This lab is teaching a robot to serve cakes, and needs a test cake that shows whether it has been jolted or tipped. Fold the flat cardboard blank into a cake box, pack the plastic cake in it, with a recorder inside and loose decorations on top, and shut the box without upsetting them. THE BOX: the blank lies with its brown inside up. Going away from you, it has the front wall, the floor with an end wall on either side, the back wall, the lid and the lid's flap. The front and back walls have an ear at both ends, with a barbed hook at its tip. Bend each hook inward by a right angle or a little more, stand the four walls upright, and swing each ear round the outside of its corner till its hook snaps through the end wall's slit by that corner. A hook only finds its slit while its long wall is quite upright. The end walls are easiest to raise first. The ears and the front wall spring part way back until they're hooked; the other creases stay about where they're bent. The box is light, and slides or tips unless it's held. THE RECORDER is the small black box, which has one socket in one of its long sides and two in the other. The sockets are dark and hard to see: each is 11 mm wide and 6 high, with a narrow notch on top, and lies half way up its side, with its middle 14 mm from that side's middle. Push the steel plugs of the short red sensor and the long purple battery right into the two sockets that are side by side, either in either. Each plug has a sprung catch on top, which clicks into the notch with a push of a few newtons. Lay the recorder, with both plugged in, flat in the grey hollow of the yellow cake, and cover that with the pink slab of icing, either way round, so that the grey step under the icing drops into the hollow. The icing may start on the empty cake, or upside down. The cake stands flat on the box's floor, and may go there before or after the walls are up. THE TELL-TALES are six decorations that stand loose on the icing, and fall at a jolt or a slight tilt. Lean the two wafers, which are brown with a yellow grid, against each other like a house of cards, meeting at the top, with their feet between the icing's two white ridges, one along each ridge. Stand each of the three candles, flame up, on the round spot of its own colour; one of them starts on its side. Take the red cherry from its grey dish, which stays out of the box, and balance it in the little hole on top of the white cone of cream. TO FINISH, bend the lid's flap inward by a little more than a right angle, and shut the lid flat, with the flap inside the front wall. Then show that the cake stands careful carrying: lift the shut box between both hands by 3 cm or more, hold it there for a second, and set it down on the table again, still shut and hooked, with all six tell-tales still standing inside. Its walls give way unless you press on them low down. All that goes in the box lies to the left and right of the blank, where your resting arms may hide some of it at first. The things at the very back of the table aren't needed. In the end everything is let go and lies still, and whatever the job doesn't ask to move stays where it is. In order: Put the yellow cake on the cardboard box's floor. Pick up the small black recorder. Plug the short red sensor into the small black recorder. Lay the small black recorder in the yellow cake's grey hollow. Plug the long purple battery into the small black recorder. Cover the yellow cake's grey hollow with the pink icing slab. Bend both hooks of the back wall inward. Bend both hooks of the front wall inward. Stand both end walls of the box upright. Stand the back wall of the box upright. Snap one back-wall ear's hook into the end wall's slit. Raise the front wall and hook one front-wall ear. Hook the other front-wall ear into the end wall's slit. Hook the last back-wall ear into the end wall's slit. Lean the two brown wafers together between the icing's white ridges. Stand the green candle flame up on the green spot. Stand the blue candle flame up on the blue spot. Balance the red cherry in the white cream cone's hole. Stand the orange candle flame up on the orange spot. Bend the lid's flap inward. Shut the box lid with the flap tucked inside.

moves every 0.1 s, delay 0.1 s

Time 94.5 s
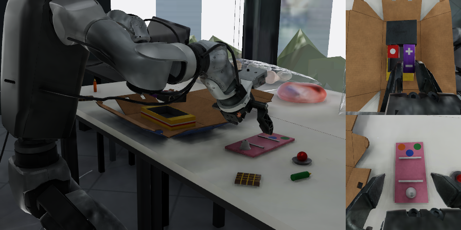C516 R543566474546573551571504430082e492529421 L489567523530583452417497444020e432529553

R502503491497501500500
R502503491497501500500
R502503490496502500500
R502503490496502500500
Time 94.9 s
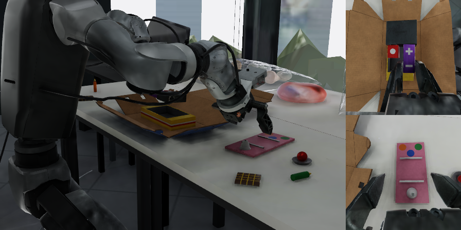C516 R543565474545572552572505430082e492529421 L489567523530583452417497444020e432529553

R502504490496502500500
R502503491496501500500
R502503491496501500500
R502503491496501500500
R502504491496501500500
R502503491497501500500
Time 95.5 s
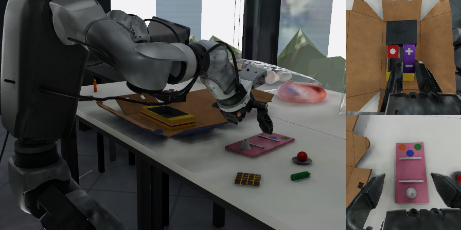C516 R543565474546573551571505430082e492529421 L489567523530583452417497444020e432529553

R502503492497502500500
R502502492497501500500
R502502493
R501502493
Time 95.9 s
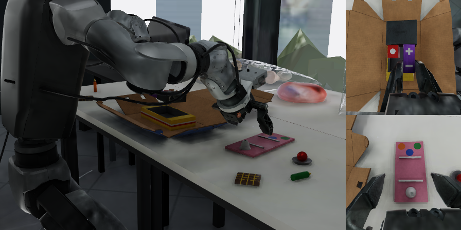C516 R543566474545573551571504430082e492529421 L489567523530583452417497444020e432529553

R502502493
R502502493
R502502493
R502502493
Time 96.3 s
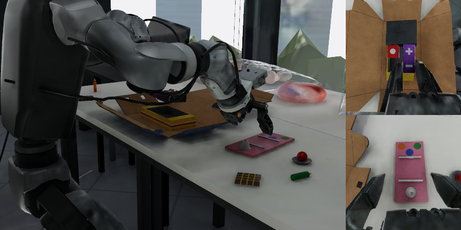C516 R543566474545573551571504430082e492528421 L489567523530583452417497444020e432529553

R502502493
R501502494
R501502496
R500502497
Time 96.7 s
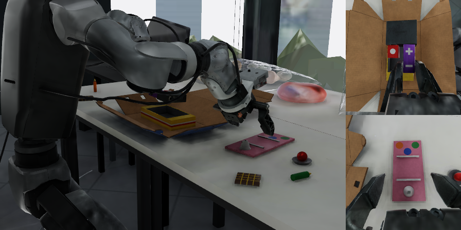C516 R543566473546574549571503430082e492528421 L489567523530583452417497444020e432530553

R500502498
hold
R500501498
R505510504 L502510501
R510516508 L504518502
R510516508 L505518503
